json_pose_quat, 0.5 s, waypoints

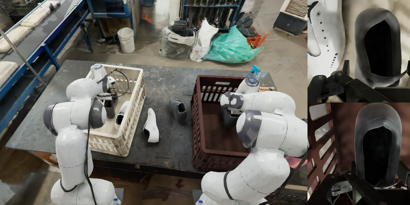R 551 -517 166, 16 -12 -98, 10 99 -11, 66. L 645 376 132, -1 2 -100, 3 100 2, 88. Camera -113 -7 1112, 61 3 -79, 2 -100 -2
{"right": {"position": [0.551, -0.517, 0.166], "rotation": [0.085, 0.045, 0.994, -0.057], "gripper": 0.066}, "left": {"position": [0.645, 0.376, 0.132], "rotation": [0.003, -0.016, -1.000, -0.008], "gripper": 0.088}}

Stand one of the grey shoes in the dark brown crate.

{"right": {"position": [0.553, -0.521, 0.134], "rotation": [0.083, 0.037, 0.994, -0.065], "gripper": 0.027}, "left": {"position": [0.645, 0.374, 0.122], "rotation": [0.003, -0.022, -1.000, -0.002]}}
